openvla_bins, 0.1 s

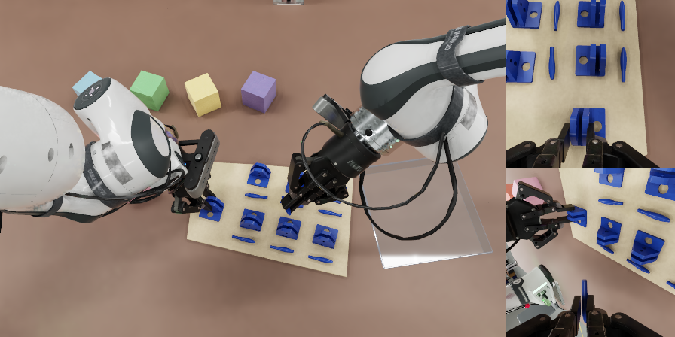R 67 61 780, -66 63 42, 74 44 51, 8. L -96 67 928, 41 51 76, -25 86 -44, 19. Camera 876, -5 -46 -88

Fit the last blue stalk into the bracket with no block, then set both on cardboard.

128 130 132 142 126 114 0 128 128 128 128 128 128 1
